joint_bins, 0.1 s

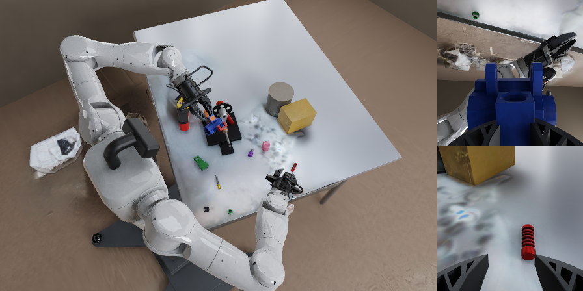R joints -28 -28 -11 -92 79 -7 -8, 546 -201 47, 79 41 -45, 44 -90 -4, 39. L joints -56 -15 57 -119 101 -14 49, 341 87 316, 8 -86 -50, 99 11 -4, 25. Camera -6 -449 1199, 30 41 -86, 81 -59 0

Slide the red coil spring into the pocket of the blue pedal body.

129 127 128 129 129 131 127 108 128 128 128 128 128 128 128 0
